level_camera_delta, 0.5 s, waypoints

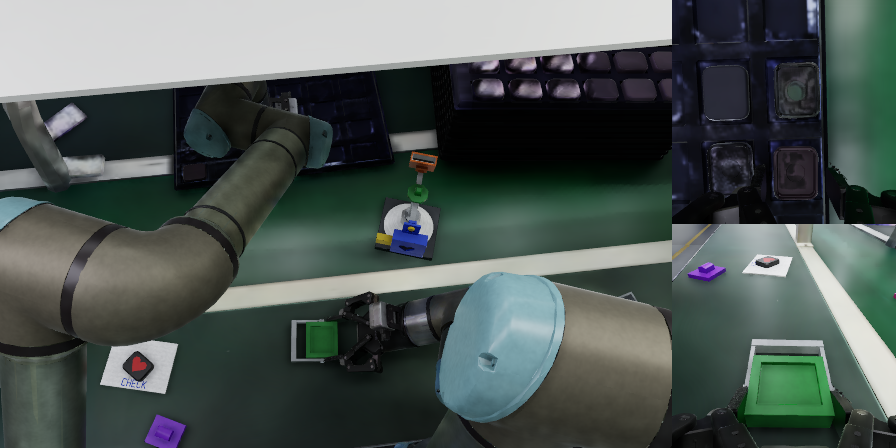R -7 1007 248, -81 59 -1, -2 -1 100, 67. L -157 982 626, 0 100 0, 11 0 -99, 52. Camera 1024, 0 90 43, 100 0 0

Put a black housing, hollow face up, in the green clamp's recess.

R500500500500500500491 L500514500500500500499
